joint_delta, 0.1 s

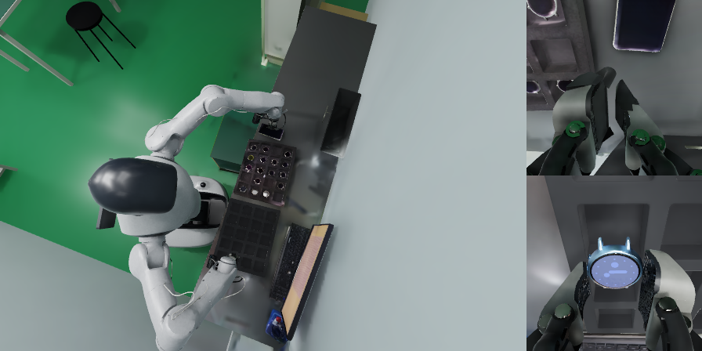R joints -131 48 96 -122 -112 -30 -11, 280 -306 86, -1 0 -100, 21 98 0, 39. L joints -31 -54 78 -54 133 25 55, 492 489 176, 0 0 -100, 22 97 0, 0. Camera 447 -107 1373, -1 23 -97, 100 3 0

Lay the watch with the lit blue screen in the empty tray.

R457497512517502506527489
